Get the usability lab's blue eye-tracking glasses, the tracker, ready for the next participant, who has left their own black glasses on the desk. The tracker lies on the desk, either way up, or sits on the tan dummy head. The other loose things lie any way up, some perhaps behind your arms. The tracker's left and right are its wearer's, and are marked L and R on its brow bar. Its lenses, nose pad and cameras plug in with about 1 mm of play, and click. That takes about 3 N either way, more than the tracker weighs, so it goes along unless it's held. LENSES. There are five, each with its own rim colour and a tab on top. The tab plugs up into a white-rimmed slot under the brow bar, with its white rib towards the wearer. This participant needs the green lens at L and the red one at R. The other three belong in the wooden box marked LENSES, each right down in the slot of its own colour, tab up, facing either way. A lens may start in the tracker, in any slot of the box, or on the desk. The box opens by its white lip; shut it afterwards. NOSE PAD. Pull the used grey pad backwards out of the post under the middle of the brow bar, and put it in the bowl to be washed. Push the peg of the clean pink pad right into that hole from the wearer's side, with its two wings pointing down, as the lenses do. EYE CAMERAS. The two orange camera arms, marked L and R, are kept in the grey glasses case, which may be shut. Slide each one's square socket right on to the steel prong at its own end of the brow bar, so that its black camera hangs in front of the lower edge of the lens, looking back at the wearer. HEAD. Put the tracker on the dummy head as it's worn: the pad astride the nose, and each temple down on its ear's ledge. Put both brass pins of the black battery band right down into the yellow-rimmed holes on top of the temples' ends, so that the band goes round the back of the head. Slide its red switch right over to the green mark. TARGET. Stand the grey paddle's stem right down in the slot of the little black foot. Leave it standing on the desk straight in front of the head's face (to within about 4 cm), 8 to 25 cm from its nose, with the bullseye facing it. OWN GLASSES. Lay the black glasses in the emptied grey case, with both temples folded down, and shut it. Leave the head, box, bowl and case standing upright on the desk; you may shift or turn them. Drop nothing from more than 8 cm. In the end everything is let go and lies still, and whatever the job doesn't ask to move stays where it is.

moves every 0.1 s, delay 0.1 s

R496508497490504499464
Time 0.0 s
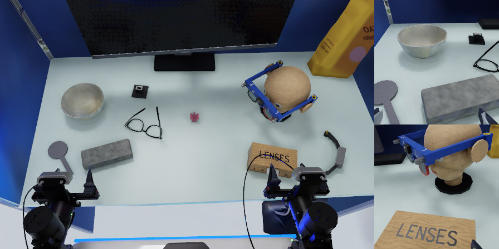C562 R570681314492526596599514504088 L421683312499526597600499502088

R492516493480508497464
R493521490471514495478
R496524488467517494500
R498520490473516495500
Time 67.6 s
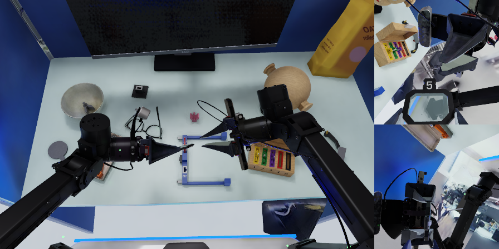C562 R508649317407536495524551417019 L495650313598518510520412456046

R500499500
hold
L501499502
L501499502
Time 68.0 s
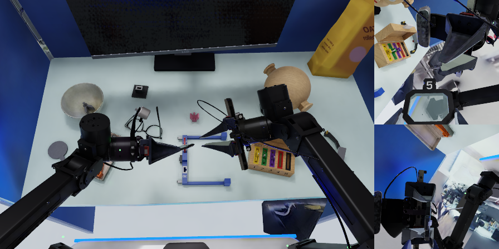C562 R508648317407535495524552418019 L495650313598517510520413455046

hold
hold
hold
hold
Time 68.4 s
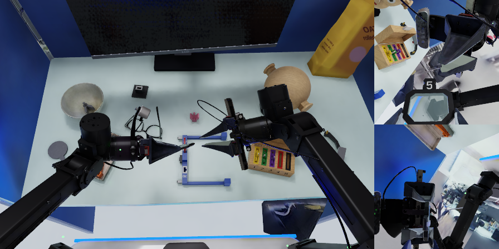C562 R508648317407535495524552418019 L495649314598517510520414454046

hold
R494503499499501501500
R490505498
R488505499500502502500
R490504502501503501500
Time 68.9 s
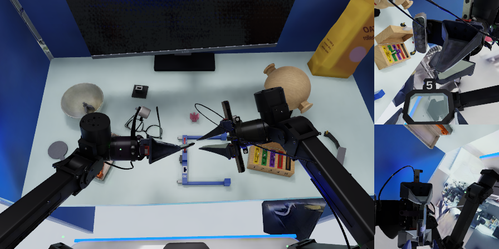C562 R506650315406534495523551417019 L495649314598517510520414454046

R494502503501503500500
R495501504
R494502503
R493503503
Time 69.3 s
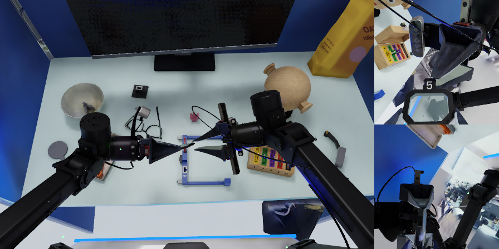C562 R503651315406533496521551417019 L495649314598517510520414454046

R492504503
R494504503
R497504504
R499503504
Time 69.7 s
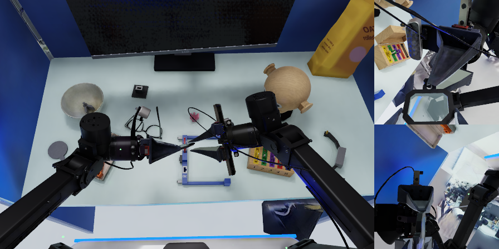C562 R501651315406533496521551417019 L495649314598517510520414454046

R499502503
R499502503
R499502503501501500481
R500502502500501500481
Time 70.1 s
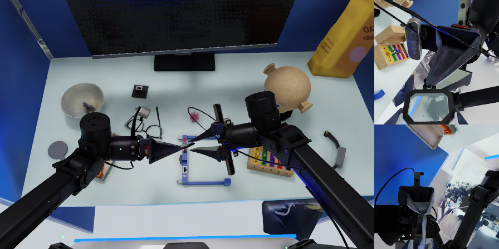C562 R501651315406533497521552417014 L495649314598517510520414454046

R500501501500501500492
R500501501500500500494
R500501501500500500494
R500501501500500500494
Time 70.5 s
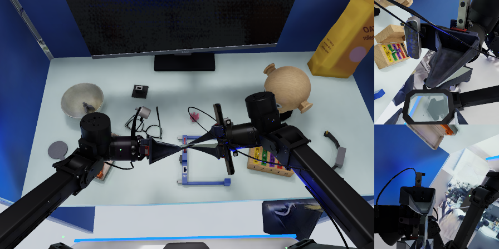C562 R501652316405532497520552417007 L495650314598517510520414454046

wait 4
L500499500500500500514
L500499500500500500509
L500499499500500500507
R500498499
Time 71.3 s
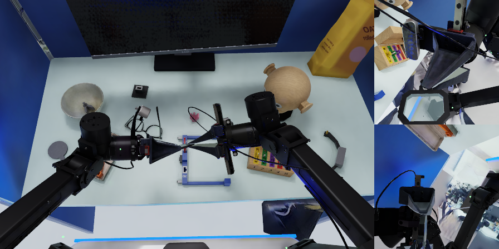C562 R501652316406533498520552417007 L495649314598517510520414453055

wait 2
L488500498
L476498497
L468498495
L467500494
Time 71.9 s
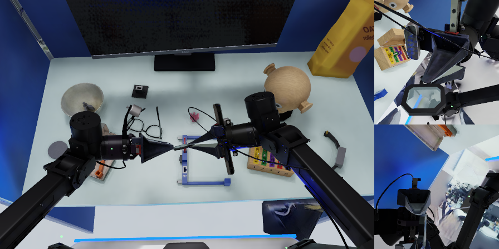C562 R501652316406533497520551417007 L489647314598516512520414453055

R512504501504498493494 L471501494498502501500
R525511502508497487494 L475500494
R546524502514494476494 L486500495
R559533501518491468494 L495502495
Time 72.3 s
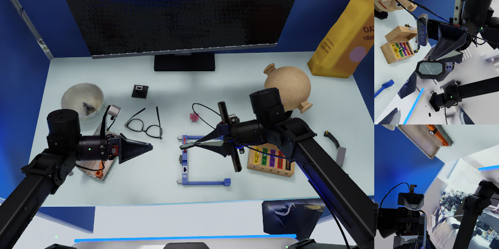C562 R507654317410543499527555421007 L478646313598517512520414454055

R567536500521489464494 L500502497
R568537499522488463494 L501501498
R569535501522487462494 L501501498
R570532503522487462494 L500501498
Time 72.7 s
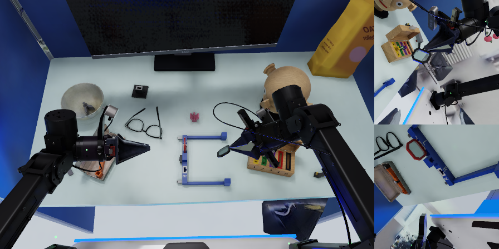C562 R532665319437577507559554440007 L477646313598517511520414453055

R571533504521488462494
R571532506522489462494
R569529509523489463494
R569527511523489463494
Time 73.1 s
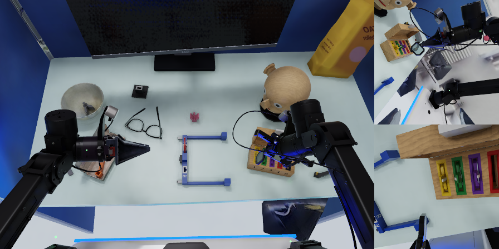C562 R558677320476594525587532463007 L477646312598517510520414454055

R558522511519491469494
R548518510516492474494
R528516508510494484494
R515516506506497491494
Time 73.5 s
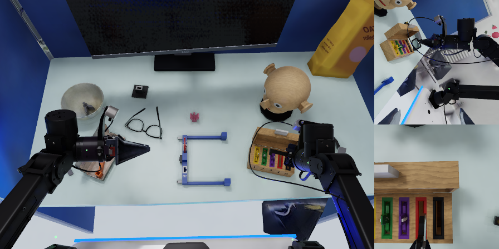C562 R578687322505590544597506477007 L477646312598517510520414454055

R505509504503499496494
R503503502
R502500502
R502501501
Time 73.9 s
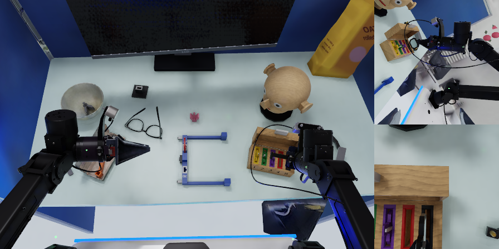C562 R580690323508588547598502479007 L477646312598517510520414454055

R502501501
hold
hold
hold
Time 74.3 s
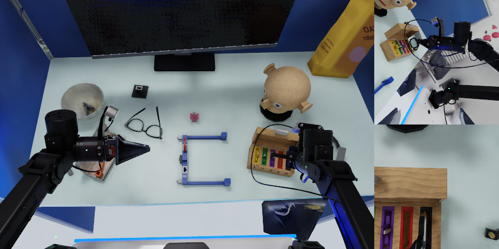C562 R580689323509587548598501479007 L477646312598517510520414454055

hold
R500503499
R500506499
R500506499
R500505500
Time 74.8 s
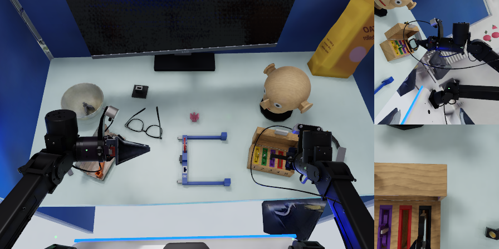C562 R580691323510588547598501479007 L477646312598517510520414454055

R500506501
R500505500
R500505500
R500506501
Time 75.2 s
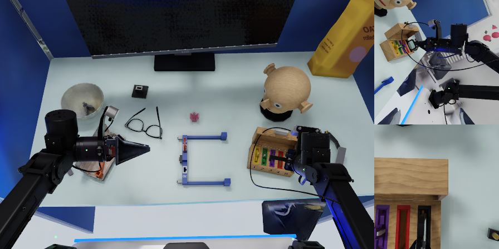C562 R580693323510588547598501479007 L477646312598517510520414454055

R500505501
R500506501
R500506500
R500506500
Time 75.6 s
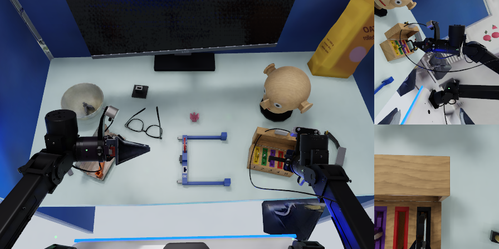C562 R581696323510587548598501479007 L477646312598517510520414454055

R500506500
R500507500
R500505500
R500505500
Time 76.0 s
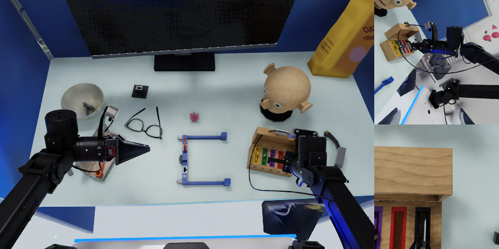C562 R581698323510587548598501479007 L477646312598517510520414454055

R500507500
R500506500
R500504500
R499503500
